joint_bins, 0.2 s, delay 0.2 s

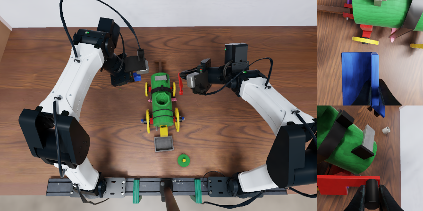R joints 8 100 65 -16 -54 -96, 390 -68 190, 27 85 -45, 70 14 70, 11. L joints -8 111 99 -72 20 68, 377 130 184, 7 -34 -94, -98 -18 -1, 6. Camera 56 27 794, 34 0 -94, 0 -100 0

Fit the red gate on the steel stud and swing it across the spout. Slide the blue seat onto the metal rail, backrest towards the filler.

128 128 128 128 128 128 0 124 130 133 125 129 130 0
